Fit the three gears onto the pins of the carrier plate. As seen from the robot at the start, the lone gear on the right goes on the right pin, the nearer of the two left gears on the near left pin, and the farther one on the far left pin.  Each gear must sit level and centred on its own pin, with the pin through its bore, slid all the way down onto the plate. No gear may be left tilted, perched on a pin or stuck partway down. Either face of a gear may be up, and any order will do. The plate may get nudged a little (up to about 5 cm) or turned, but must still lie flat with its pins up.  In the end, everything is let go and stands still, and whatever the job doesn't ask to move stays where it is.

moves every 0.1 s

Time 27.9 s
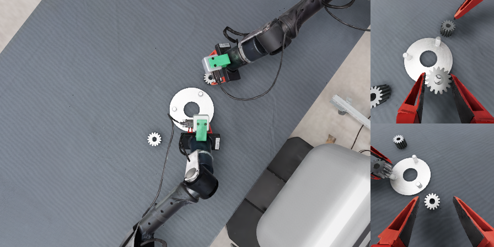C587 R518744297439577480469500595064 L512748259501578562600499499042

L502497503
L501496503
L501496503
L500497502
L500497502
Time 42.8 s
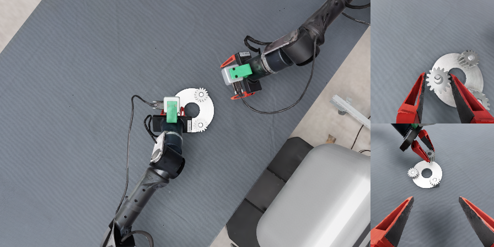C587 R530731287439577480469500595086 L492747271503578563600498498042

L499497501
hold
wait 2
L501500501
L502501501
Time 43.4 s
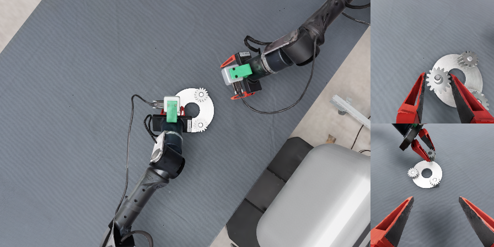C587 R530731287439577480469500595086 L492746271503577563600499497042

L501502500
L500503499
L500503499
L501503499
L501503499
L501503499
L500503499
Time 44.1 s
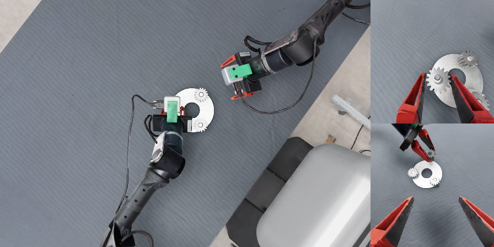C587 R530731287439577480469500595086 L492747271503577564600499497042

hold
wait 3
L500502501
L501503501
L501504501
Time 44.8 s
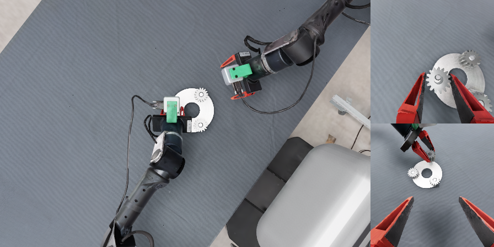C587 R530731287439577480469500595086 L492748271502577563600499498042

L501505501
L502506500
L502507500
L502505499
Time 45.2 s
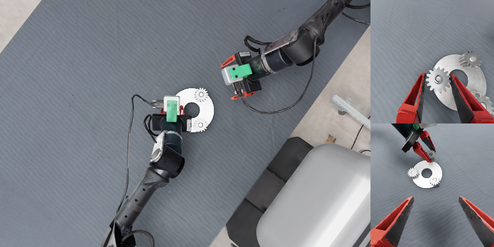C587 R530731287439577480469500595086 L492748272502576565600500497042

L501505499
L501505498
L500504498
L501503498
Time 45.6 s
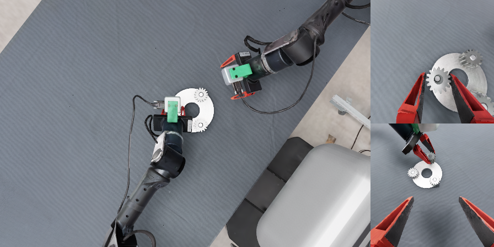C587 R530731287439577480469500595086 L493749272503577564600499497042

hold
hold
L500505500
L500508500
L501510500
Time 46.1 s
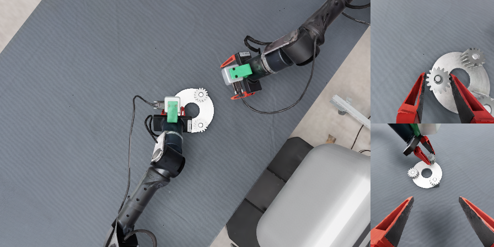C587 R530731287439577480469500595086 L492752272503577563600499497042

L501510500
L501508500
L501506500
L501503501501500500523
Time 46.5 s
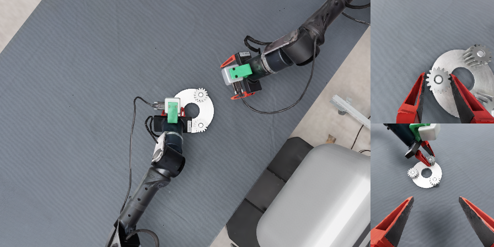C587 R530731287439577480469500595086 L492754271502577563600499498042

L501501501501500500523
L500500501500500500519
hold
hold
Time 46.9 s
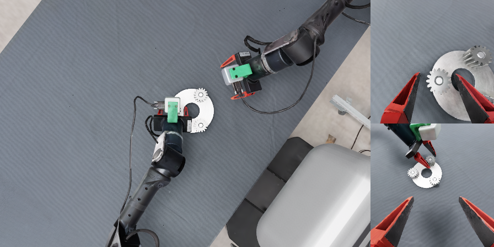C587 R530731287439577480469500595086 L492754272502577564600500497064

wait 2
L500494498
L500487497
L500469492
L498454488
